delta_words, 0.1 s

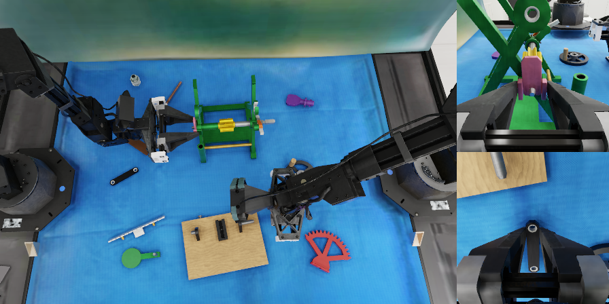R 120 750 136, -3 100 1, -3 -1 100, 13. L -84 681 326, 100 -1 8, 8 0 -100, 30. Camera 771, 0 93 36, 100 0 0

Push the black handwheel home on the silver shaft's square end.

R right 7 down 7 away 1 tipright 1 close 13 L tipaway 0 close 7
